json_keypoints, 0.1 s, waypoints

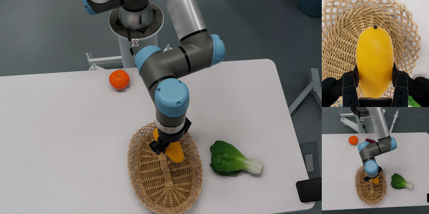R 536 367 99, 0 0 -100, -88 48 0, 52. Camera 850 452 970, -43 -16 -89, -38 92 2
{"arm": {"points": [536.0, 366.6, 218.7, 567.2, 349.7, 98.6, 504.3, 383.9, 98.8]}}

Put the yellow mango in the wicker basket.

{"arm": {"points": [535.9, 366.6, 198.7, 549.8, 359.4, 78.7, 521.8, 374.2, 78.8]}}
